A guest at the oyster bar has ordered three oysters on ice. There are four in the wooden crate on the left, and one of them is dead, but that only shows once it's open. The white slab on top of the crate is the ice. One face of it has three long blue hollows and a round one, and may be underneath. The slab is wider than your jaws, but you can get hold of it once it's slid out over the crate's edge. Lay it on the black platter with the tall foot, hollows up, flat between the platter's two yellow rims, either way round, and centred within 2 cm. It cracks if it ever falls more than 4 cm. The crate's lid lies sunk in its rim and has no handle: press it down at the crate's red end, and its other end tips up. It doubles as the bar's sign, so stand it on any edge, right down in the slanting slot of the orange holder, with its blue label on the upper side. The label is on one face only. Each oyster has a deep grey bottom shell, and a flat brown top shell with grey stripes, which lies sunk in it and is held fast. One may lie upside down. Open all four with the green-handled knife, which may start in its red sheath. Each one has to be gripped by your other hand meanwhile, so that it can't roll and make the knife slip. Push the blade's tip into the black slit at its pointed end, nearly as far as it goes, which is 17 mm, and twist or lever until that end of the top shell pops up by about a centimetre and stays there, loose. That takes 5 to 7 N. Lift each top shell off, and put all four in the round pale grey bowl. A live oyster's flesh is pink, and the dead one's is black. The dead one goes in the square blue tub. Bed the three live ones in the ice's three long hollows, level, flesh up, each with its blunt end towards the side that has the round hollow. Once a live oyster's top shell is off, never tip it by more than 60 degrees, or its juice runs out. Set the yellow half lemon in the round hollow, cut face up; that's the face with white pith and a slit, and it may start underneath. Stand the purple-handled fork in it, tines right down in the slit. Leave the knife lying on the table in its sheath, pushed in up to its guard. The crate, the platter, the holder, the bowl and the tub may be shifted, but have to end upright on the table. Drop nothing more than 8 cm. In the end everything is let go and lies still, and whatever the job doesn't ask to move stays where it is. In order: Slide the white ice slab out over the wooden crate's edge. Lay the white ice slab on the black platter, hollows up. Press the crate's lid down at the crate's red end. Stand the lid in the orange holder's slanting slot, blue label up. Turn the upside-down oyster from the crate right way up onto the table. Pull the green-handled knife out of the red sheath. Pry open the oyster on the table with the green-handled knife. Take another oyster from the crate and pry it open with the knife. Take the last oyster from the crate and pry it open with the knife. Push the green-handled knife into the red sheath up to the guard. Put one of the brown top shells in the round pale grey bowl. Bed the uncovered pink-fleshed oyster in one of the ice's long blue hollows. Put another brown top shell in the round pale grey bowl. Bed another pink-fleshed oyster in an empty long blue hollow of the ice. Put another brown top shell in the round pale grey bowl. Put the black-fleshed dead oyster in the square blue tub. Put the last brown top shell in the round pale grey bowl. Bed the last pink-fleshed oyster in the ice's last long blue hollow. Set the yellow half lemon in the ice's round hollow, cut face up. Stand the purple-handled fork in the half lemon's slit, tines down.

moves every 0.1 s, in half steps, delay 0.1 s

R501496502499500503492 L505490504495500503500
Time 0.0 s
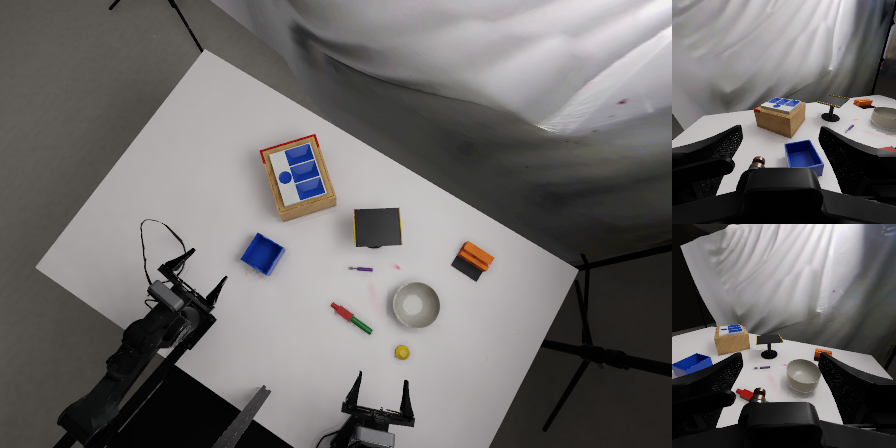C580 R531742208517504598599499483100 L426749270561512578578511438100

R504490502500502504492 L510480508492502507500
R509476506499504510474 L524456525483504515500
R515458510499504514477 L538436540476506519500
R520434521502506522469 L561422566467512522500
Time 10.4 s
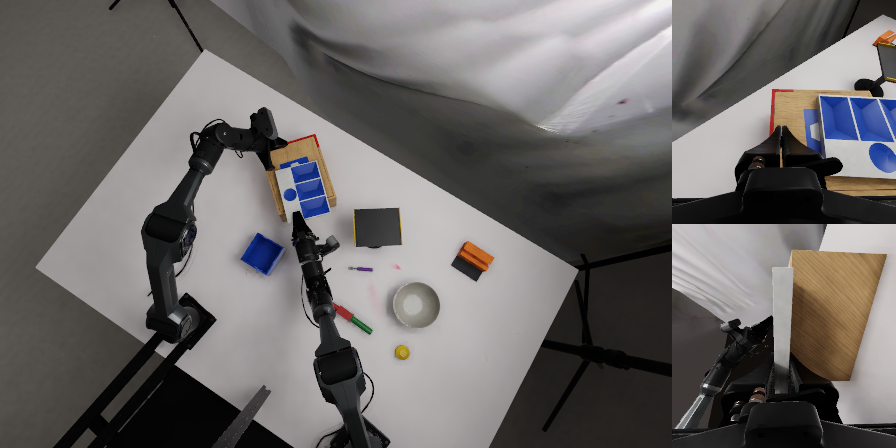C580 R477772309472500596500600500015 L466768357565572523531502405000

R591456454500512500490
R623458449501516502490
R650460442501520502490
R661464438501522502490
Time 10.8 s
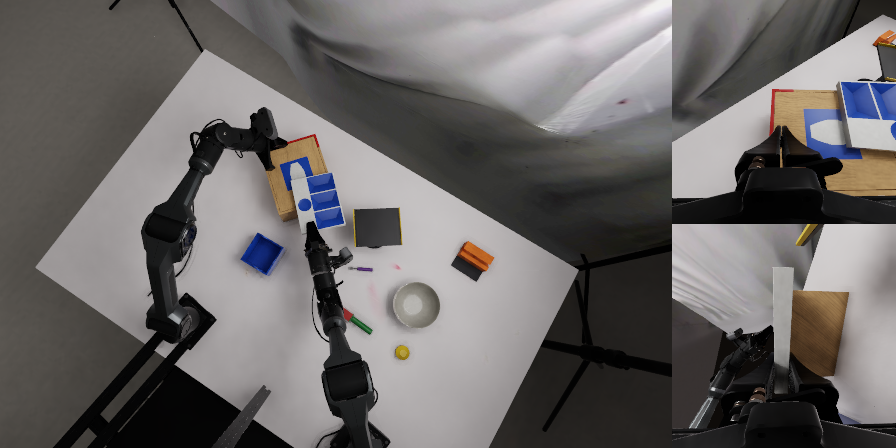C580 R490770301477506597502600494015 L466768357565572523531502405000

R658464437501522502490
R651464437501520502490
R622466447503516501490
R598468457504512500490
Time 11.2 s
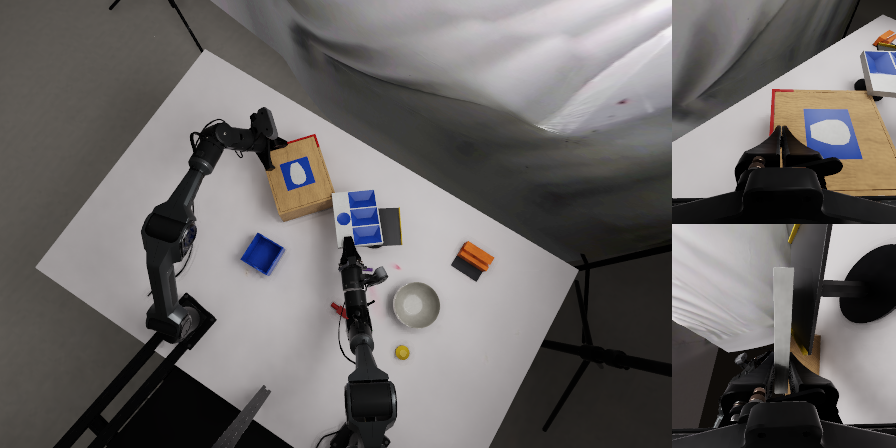C580 R515769291490512599500599488015 L466768357565572523531502405000

R557468475508506498490
R530470484509502499490
R512470493509498499490
R504470495509498499490
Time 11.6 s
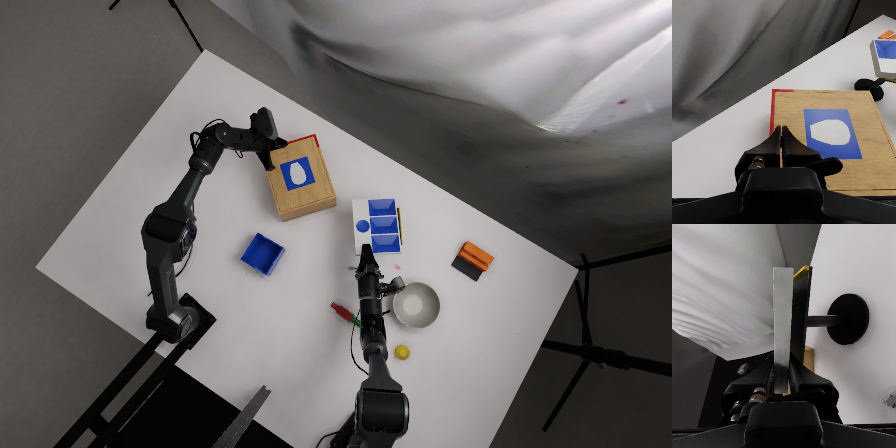C580 R525768287495513599499599487015 L466768357565572523531502405000

R503472498509498499490
R503472498509498499490
R502472499509498499490
R502472499509498499490
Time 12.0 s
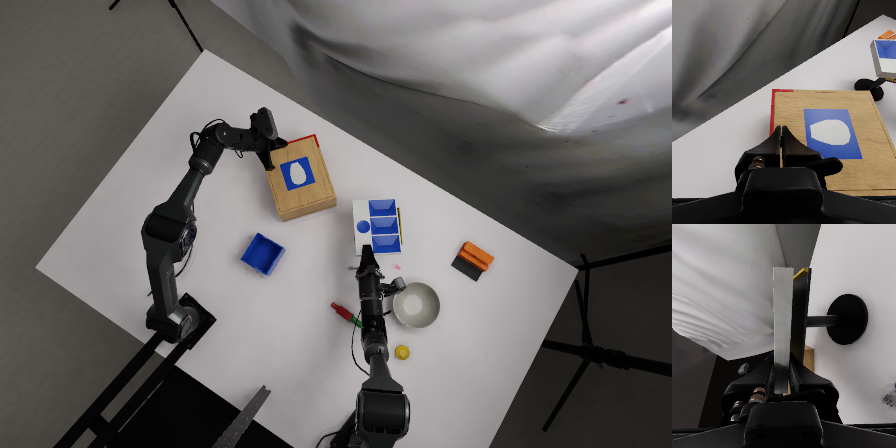C580 R525768286494513599499599487015 L466768357565572523531502405000

R502472499509500499490
R501474502509500499490
R499476503509500499490
R499482503507500500490
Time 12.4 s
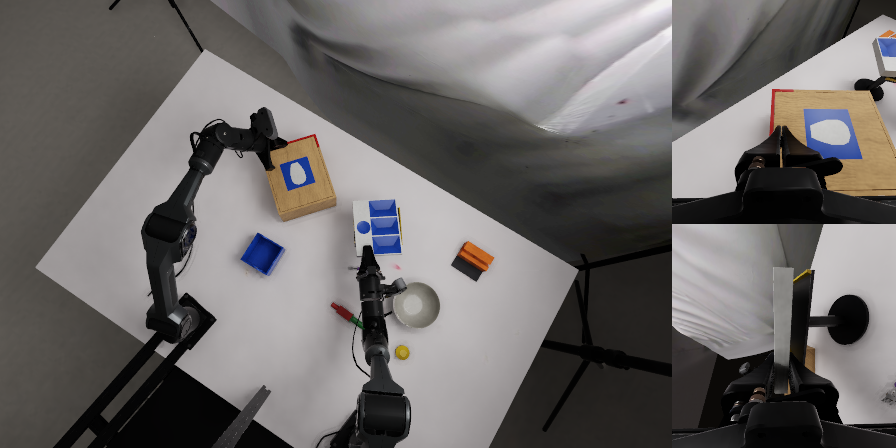C580 R525766286494512599500599488015 L466768357565572523531502405000

R501488502
R501494502
hold
hold
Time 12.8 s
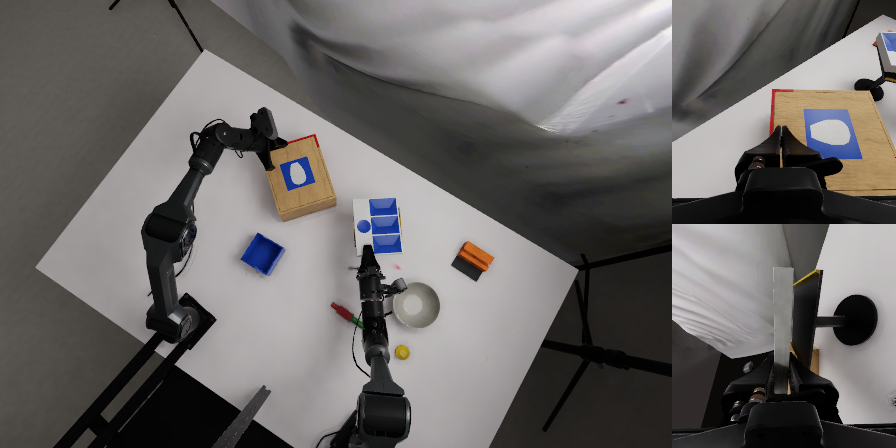C580 R525765286494509599500600491015 L466768357565572523531502405000

hold
R502504503502502499490
R503508505
R504512507501504497490
R502520508
R502524508
R501524506
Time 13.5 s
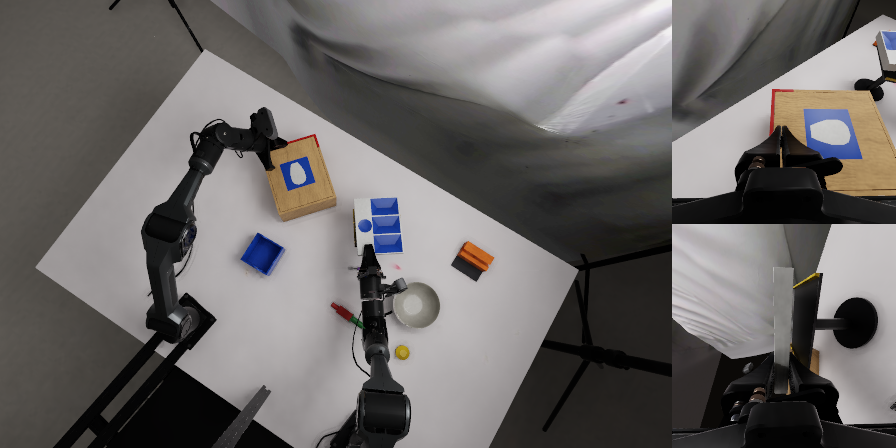C580 R526766286495509600501600491015 L466768357565572523531502405000

R500520504
R499518503
R498520504
R498520504
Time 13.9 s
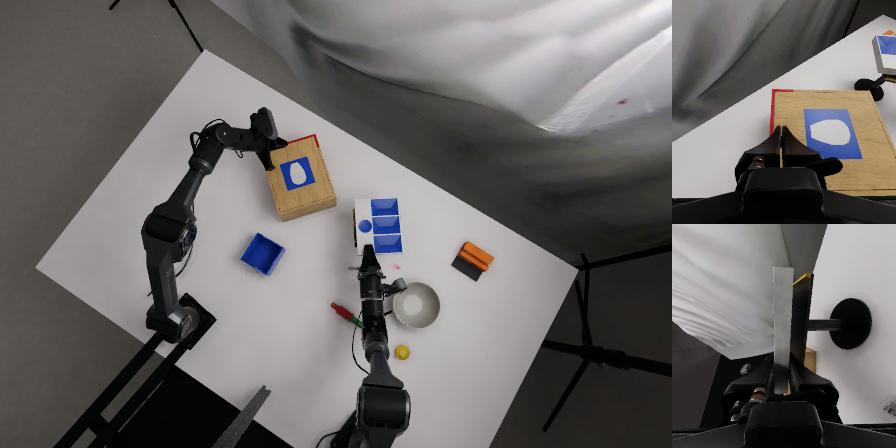C580 R526768286495509600501600491015 L466768357565572523531502405000

R499518503
R499514503
R499510503
R499508503
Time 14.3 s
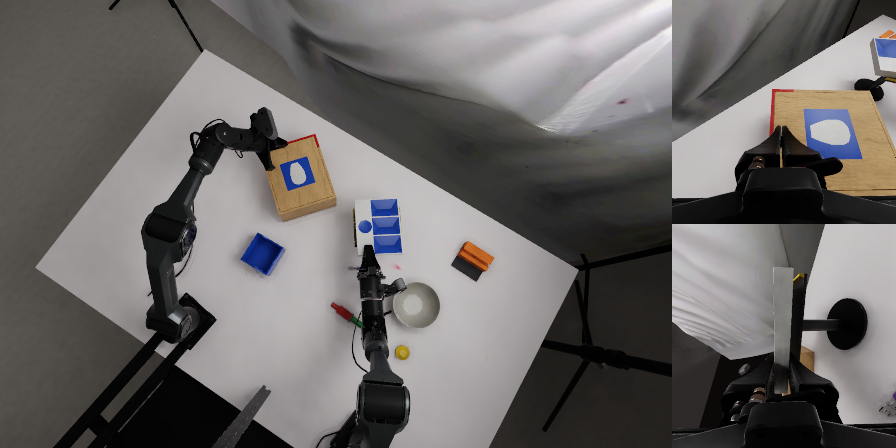C580 R526769286495509600500600491015 L466768357565572523531502405000

R499508503
R499508503
R499506503
R499504503
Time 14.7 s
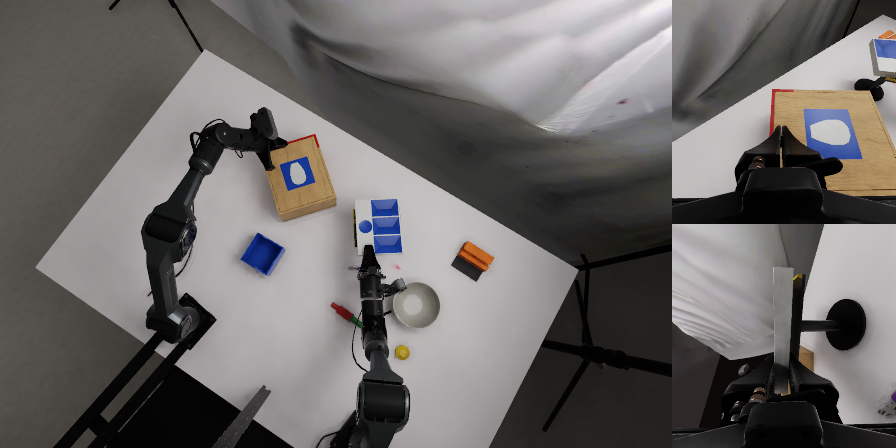C580 R527770287496509600501600491015 L466768357565572523531502405000

hold
hold
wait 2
R499502498500500500540
R499502498500500500540
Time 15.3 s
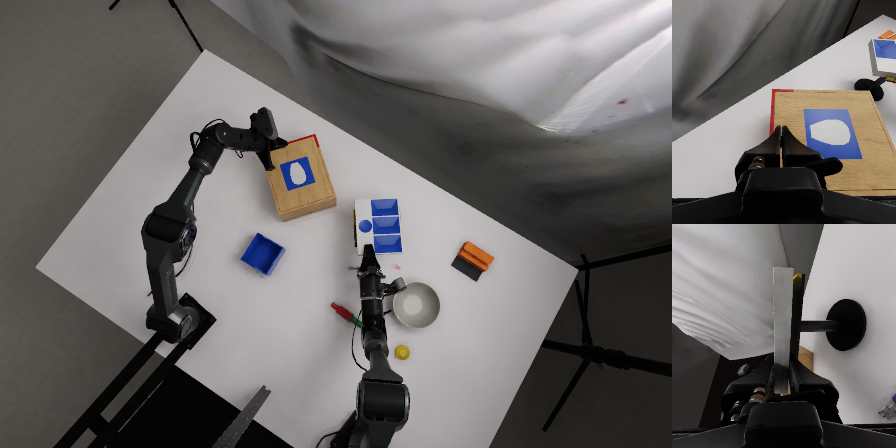C580 R526770287496508600501600492019 L466768357565572523531502405000

R499504498497500499537
R501512497496500500517
R501514497
R500514496494500501500
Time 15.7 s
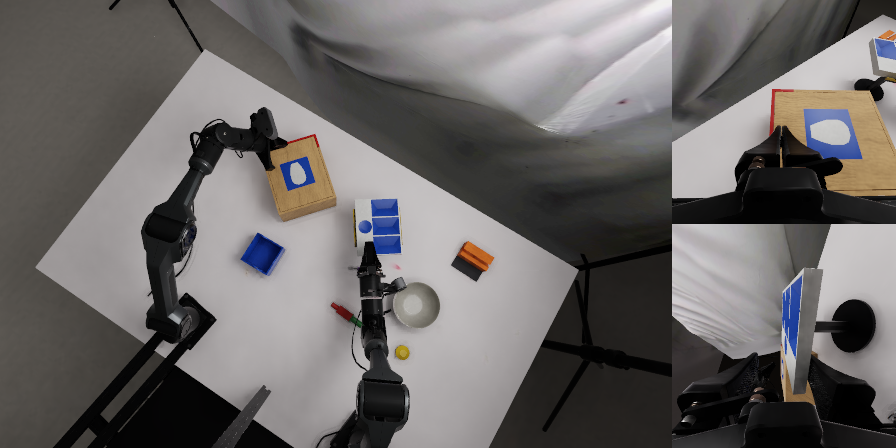C580 R526768287496506600501600494060 L466768357565572523531502405000

R501514497
R501514497
R498514489494500501500 L498504501
R495512484494500501500 L500508500
R490510468491500501500 L501518502
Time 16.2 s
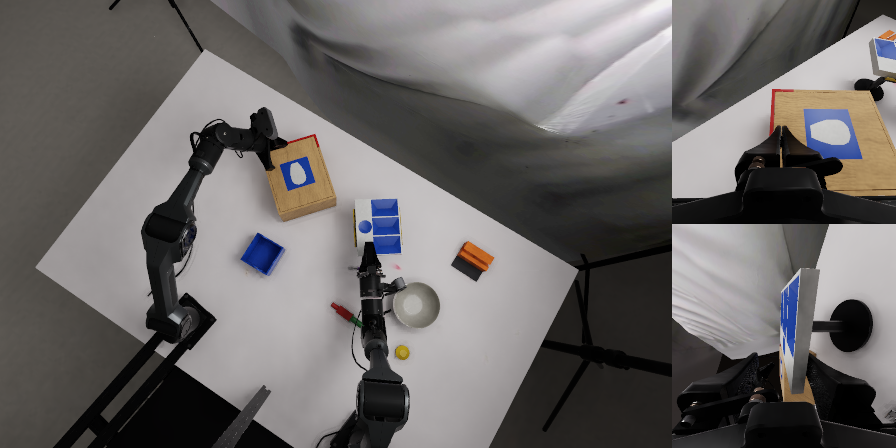C580 R526769287496507600501600493060 L466768357565572523531502405000

R486508454491500501500 L501526502
R486506446491500501500 L501528502
R485504444490500499500 L503526501
R482490436493498500489 L503518501
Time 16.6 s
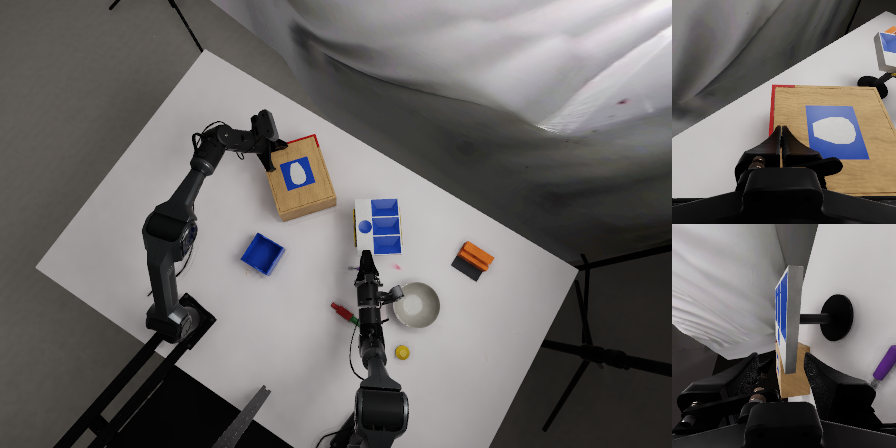C580 R524770280496512599500599488060 L466771357565573523531502405000

R480478428495498499489 L503512501
R469468433495494499483 L503510501
R458462439493494497488 L503510501
R443468483491490496491 L502510499
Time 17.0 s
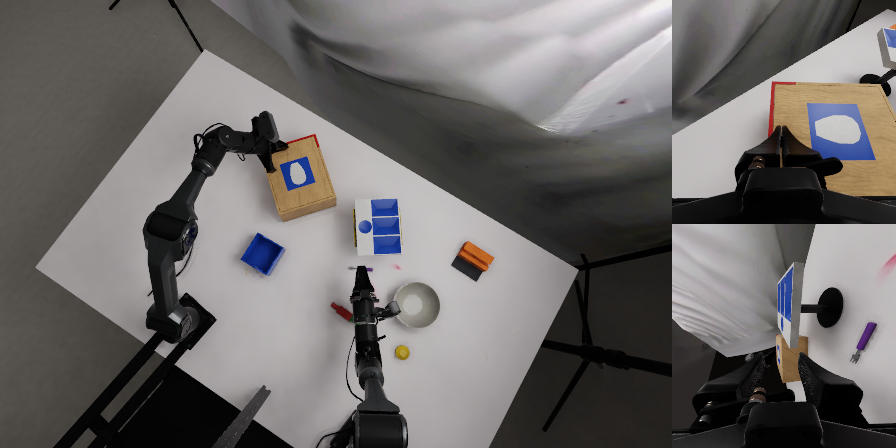C580 R519764269493514599501599486038 L466773357565572523531502405000

R434478519488490496500 L502512499
R423490574486488497500 L502512499
R417492611488488496500 L503512501
R412498633488488496500 L503512501
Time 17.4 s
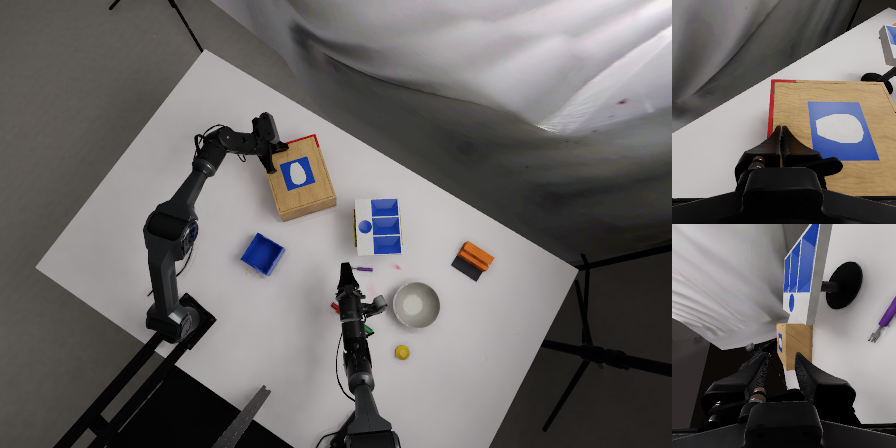C580 R509760275488519597503598482035 L466774357565572523531502405000

R411508636485488495500 L501512502
R412512633484488496500 L500512500
R416512628484486496500 L502514499
R429514606485488495500 L500514500
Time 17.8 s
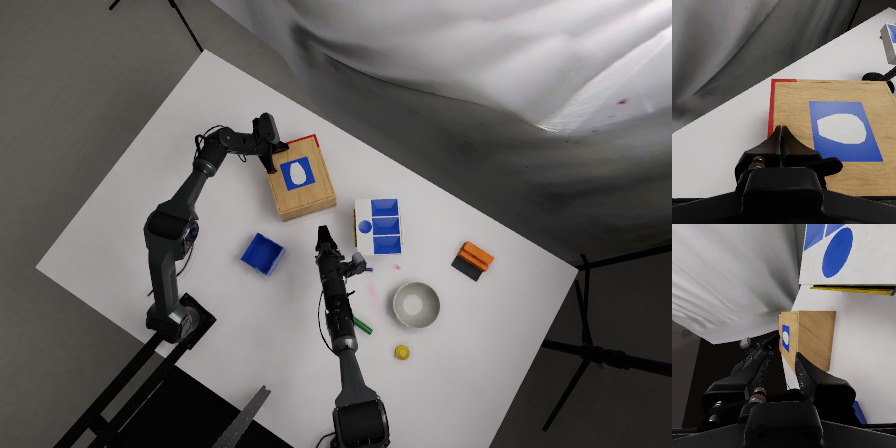C580 R494759299481524595506597477035 L466775357565572523531502405000

R441514587488490496500 L499516498
R459516555491494496500 L499516498
R473514533493496497500 L499516498
R487514513495496496500 L499516498
